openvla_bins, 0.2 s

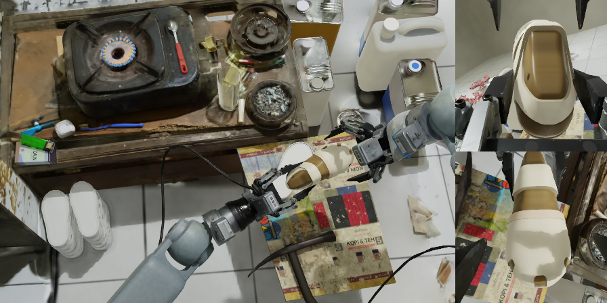R 232 17 1254, -60 29 74, -49 -87 -5, 100. L 173 51 1277, 86 -48 16, 48 87 5, 54. Camera 1405, 0 -36 -93

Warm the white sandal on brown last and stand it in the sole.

142 124 111 128 138 121 255 128 129 129 127 128 128 31
